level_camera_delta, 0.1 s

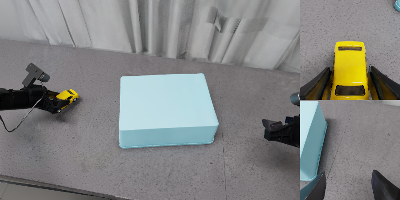R 322 450 285, -8 64 76, 100 1 9, 56. L -314 582 470, 48 68 55, 77 -2 -64, 44. Camera 636, 0 78 62, 100 0 0

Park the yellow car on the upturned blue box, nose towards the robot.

R500500500500500500499 L503474498502499498491
